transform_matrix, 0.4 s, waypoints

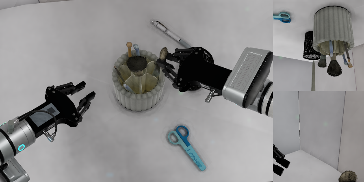R 398 -51 290, 60 71 -37, 77 -63 4, 15. L 366 114 259, 52 -77 -37, 83 56 0, 18. Camera 96 49 1029, 32 -5 -95, -14 -99 0
right matrix: 0.207 0.774 0.598 0.398 0.315 -0.632 0.708 -0.051 0.926 0.042 -0.374 0.290; gripper: 0.015
left matrix: -0.208 0.827 0.522 0.366 0.305 0.562 -0.769 0.114 -0.930 -0.001 -0.369 0.259; gripper: 0.018

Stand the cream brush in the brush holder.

right matrix: 0.165 0.780 0.603 0.398 0.292 -0.623 0.726 -0.036 0.942 0.056 -0.330 0.291; gripper: 0.000
left matrix: -0.208 0.827 0.522 0.365 0.303 0.562 -0.770 0.113 -0.930 -0.002 -0.368 0.259
